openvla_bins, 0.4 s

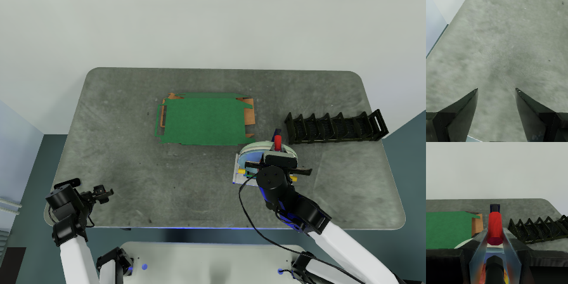R 183 17 702, 18 -68 71, 98 13 -12, 18. L -406 167 825, -22 -19 95, 94 -30 16, 48. Camera 959, 2 -44 -90

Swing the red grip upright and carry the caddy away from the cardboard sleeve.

172 131 128 127 133 138 0 128 128 128 128 128 128 140
